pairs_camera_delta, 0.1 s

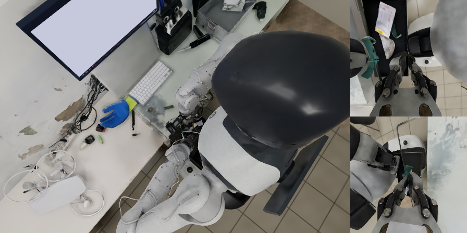R 61 63 968, 3 63 78, -59 -62 52, 0. L 99 134 999, 37 -22 90, 65 75 -9, 2. Camera 983, 0 -22 -98

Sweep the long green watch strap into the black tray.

R: position x=+12 y=+15 z=-2 rotation rx=-6.0 ry=+5.4 rz=-1.7 | L: grip=-2
